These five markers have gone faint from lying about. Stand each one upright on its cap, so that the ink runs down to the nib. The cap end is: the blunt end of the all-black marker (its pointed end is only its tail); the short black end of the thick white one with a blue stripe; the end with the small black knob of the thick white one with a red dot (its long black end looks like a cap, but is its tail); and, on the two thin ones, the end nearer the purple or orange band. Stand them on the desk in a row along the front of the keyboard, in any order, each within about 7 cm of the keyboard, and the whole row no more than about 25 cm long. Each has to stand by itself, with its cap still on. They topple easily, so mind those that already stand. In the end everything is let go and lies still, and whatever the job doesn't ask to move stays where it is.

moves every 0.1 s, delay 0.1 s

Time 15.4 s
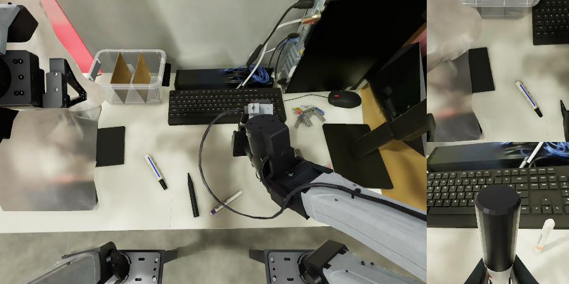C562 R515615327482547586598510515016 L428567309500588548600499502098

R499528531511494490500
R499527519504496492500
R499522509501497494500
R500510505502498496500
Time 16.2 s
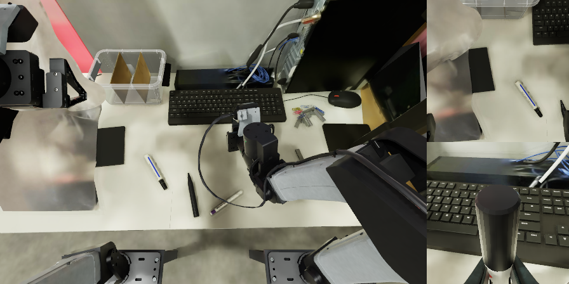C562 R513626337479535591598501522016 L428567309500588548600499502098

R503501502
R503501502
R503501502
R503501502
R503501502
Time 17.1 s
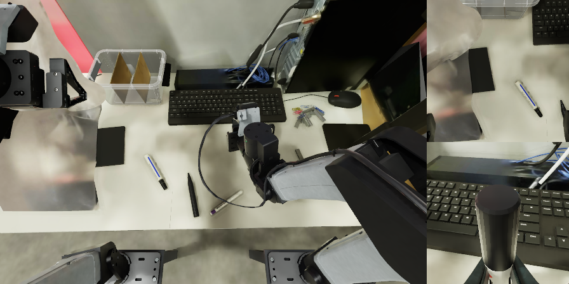C562 R513626337479535591597500523016 L428567309500588548600499502098

R501500501500500500517 L502506500499499500500
R501500501500500500517 L504511499497498500500
R500499500500500500510 L510527497493495500493
R498496500 L515537496490492500493
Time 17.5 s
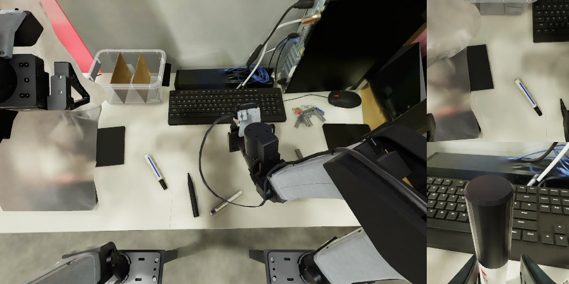C562 R514627337480536591597499522032 L429570309500589546600499503096

R499494495 L520553493484487499488
R500492489 L522561492480482498491
R506486476499500501500 L523568492477478497486
R512476466499501501500 L523573494474475496489
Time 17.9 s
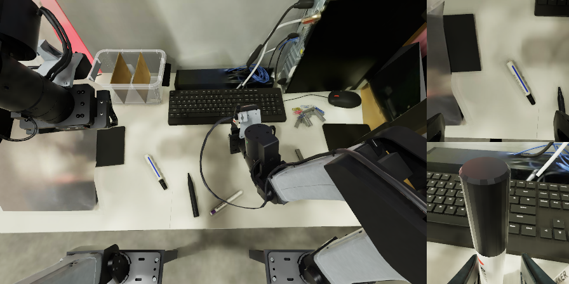C562 R516629333481541589597497522032 L438590306498597524599498513078

R523456465496503501500 L523574494473474494484
R532444467492505501500 L524572493473473492489
R539429476491507504505 L525568493474474490485
R540417489493507506505 L527565492475476488490
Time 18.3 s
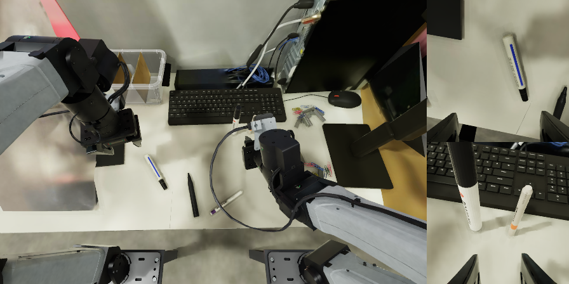C562 R529621318489560580598492519035 L444615304501600492593502537057

R538411496493506507505 L525554493479480488490
R537415495490504506500 L522545492482483488494
R537420495489503504500 L516532494488487490495
R536422496489501504500 L511524495491490492500
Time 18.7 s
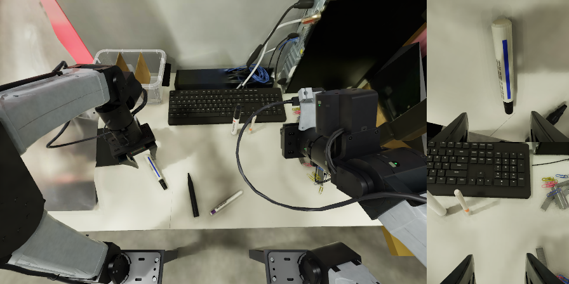C562 R547597313499575566600497506039 L450632303514596474586502552046

R533431497489500503500 L507514496495493495500
R530438498490499502500 L504507497497495497500
R524447500493497502505 L503504497497497498500
R520455501495497501505 L502503498498498498500
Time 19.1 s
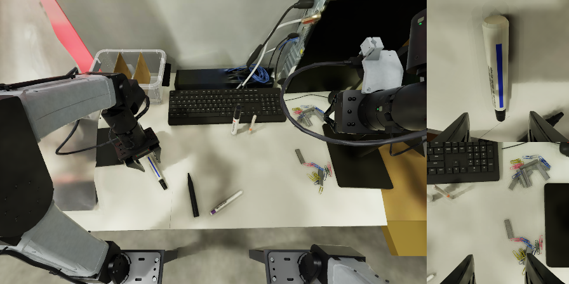C562 R560579309501587549600499500042 L452634302517594472584501555045

R513466502498497501500 L502503498498498498500
R509473503500497501500 L501503498498498499500
R503481502502497501500 L501503498
R499486503503498501500 L500503498
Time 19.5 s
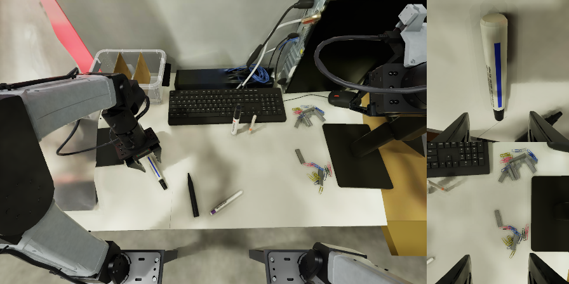C562 R565572309501590544600499500044 L452635302518594472583501556045

R497490502503498501500
R497491502503499501500
R497492502503499501500
R497491502503499501500
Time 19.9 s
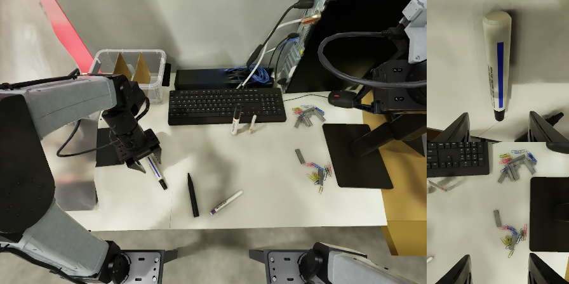C562 R565571309500590544600499501044 L452635302519594471583501557045

R497493501503499501500
R498496500
R499498500
hold
